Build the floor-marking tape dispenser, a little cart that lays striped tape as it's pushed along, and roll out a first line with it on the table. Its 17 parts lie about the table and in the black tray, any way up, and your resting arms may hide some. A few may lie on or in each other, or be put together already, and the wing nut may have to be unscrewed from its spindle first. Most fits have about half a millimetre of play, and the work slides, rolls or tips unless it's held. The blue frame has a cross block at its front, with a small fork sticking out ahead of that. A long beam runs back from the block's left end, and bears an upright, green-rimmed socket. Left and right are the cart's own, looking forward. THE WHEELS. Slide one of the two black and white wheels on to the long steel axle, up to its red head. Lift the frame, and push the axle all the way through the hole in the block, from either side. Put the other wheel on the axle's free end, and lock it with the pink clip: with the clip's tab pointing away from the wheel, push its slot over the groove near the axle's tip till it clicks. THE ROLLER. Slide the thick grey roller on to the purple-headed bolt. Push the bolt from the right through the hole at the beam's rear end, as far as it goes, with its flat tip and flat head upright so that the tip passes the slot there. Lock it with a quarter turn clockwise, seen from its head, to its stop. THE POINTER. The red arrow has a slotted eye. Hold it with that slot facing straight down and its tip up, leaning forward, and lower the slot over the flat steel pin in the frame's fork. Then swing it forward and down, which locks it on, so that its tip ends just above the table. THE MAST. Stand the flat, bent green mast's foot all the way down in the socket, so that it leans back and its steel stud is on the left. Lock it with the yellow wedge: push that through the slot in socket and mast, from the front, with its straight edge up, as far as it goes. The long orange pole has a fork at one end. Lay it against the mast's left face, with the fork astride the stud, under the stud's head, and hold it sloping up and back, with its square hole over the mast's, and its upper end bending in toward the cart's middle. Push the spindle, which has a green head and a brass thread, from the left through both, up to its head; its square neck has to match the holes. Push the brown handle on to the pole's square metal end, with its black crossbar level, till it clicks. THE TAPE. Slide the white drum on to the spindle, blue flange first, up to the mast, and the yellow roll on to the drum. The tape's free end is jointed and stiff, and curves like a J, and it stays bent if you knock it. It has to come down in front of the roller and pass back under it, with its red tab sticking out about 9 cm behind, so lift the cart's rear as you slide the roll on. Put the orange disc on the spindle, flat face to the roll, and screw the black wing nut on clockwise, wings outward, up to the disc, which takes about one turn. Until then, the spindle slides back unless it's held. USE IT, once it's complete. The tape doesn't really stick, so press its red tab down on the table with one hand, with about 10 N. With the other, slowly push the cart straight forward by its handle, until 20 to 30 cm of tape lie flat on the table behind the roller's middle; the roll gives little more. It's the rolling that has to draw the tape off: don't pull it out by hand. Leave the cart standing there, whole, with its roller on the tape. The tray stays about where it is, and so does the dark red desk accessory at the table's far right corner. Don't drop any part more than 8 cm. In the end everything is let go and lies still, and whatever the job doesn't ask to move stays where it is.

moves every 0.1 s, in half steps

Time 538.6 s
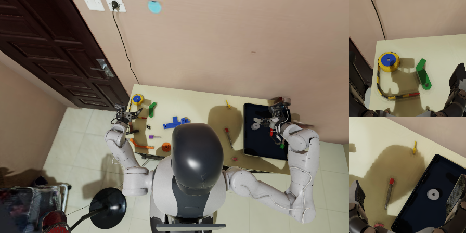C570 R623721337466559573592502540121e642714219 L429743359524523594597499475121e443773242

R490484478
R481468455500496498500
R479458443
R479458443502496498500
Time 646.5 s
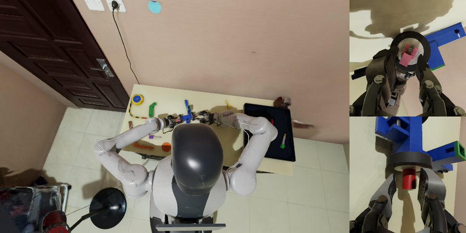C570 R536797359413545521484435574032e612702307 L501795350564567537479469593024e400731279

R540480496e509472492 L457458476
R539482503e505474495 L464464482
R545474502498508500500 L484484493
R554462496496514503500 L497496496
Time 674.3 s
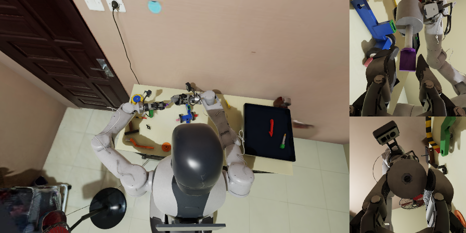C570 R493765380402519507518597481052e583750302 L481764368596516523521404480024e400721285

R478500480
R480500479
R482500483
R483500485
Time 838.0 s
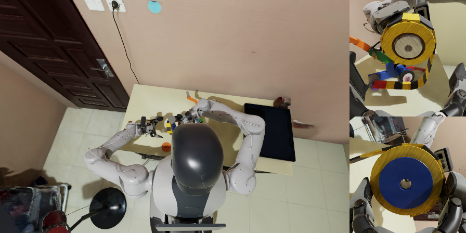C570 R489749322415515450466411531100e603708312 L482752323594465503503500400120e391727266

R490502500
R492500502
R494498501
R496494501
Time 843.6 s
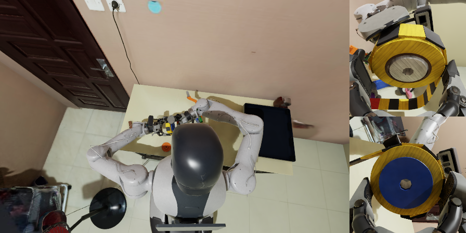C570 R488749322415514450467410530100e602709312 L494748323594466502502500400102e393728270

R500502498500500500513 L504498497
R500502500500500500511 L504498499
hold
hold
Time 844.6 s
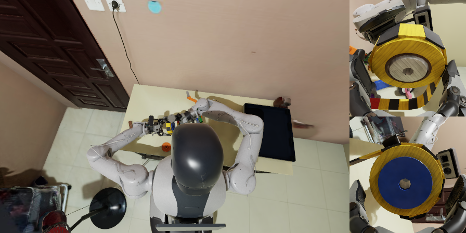C570 R489749322415514449468410530119e602709312 L495748323594466502502500400102e393728270

R544494528
R558490538
R564484545501510494500
R561480543498516490500
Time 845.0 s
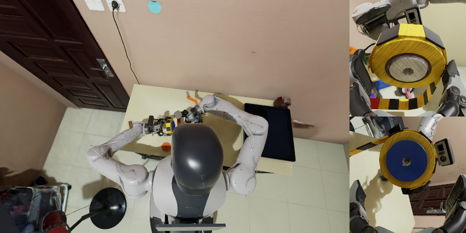C570 R499747329414516452466411532119e608706309 L495748323594466502502500400102e393728270

R561476541498520488500 L518514517502488508490
R561478541498522488500 L535528536501474518490
R563488541497524486500 L544532536502470520490
R565500542497524486500 L543532534502472520490
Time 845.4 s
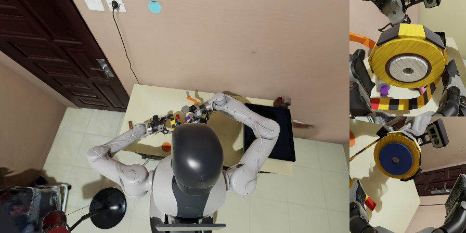C570 R511744337409523464464416539119e617701304 L501754331596477519520504402102e393729270

R565510540497524486500 L543532534500472520490
R563516541497524486500 L545530534500472520490
R562516539495524487500 L545530534502472520490
R563518541495524487500 L547530534502470520490
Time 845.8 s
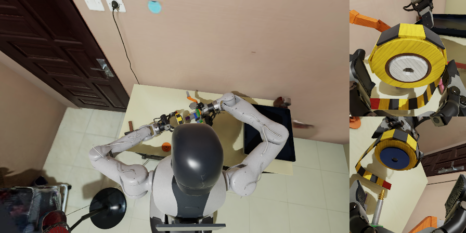C570 R523748345407531479463421548119e624699297 L509761340591492540541510409102e395731270

R565518540497524486500 L529516515500484510490
R564518539497524486500 L513502495
R562518539497522486500
R561520539495522487500
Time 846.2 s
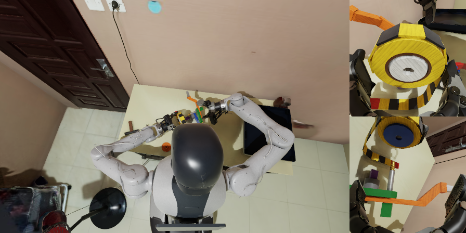C570 R534751351408538491463425555119e629699293 L512762341590494544544511411102e396732271

R561528539497522486473
R555532534498522488473
R537522521498514492482
R528520517497510494470
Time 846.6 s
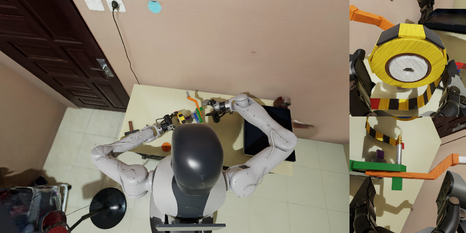C570 R544757358411546502465429561088e632699290 L512763341590495544544511411102e396732271

R528524517499510494473
R528528517499510494483
R520520508497506496500
R516518507497506496471
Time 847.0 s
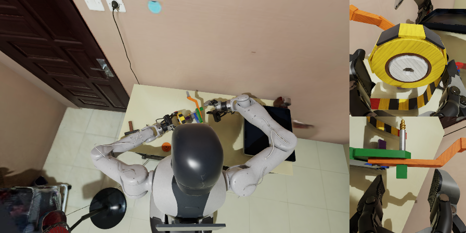C570 R548761360413548506466431564062e632699289 L512763341590495544544511411102e396732271

R514516508499506496472
R514516508499504496482
R513514506500504498500
R511512504
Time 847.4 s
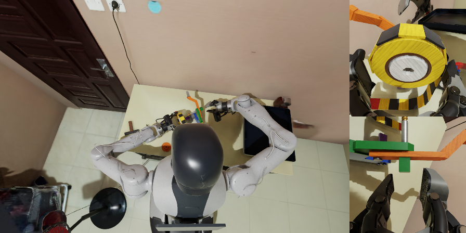C570 R550763362414550509467431565039e632700289 L512763341590495544544511411102e396732271

R509512504498504498500
R509512504
R509512504500502498500
R507510503500502498500
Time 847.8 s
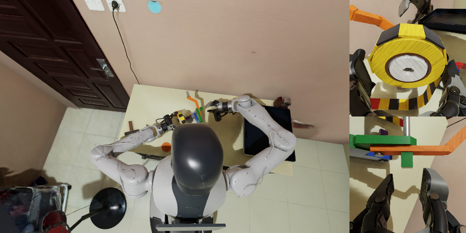C570 R552765363414551510468432566039e632700289 L512763341590495544544511411102e396732271

R504506499
R502504500
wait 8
R488510502
R476516505500500498500
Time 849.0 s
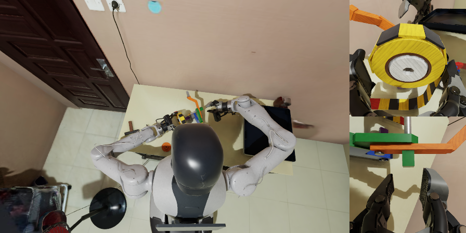C570 R551767363415551511468433566039e632701290 L512763341590495544544511411102e396732271

R474514503
R476510503
R480510504
R482508501502498498500
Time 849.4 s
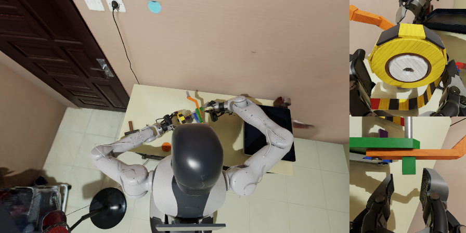C570 R547769364415552510467433566039e630701292 L512763341590495544544511411102e396732271

R488504502
R490502500
R490502500
R488504500
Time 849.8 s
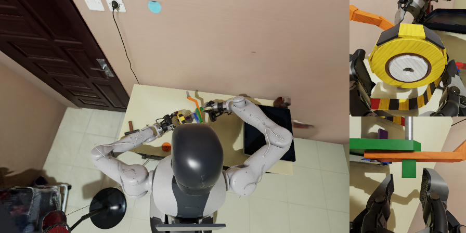C570 R545770364416553510466433566039e629701293 L512763341590495544544511411102e396732271

R486504501
R486504501
R492502502
R496500501500500502462
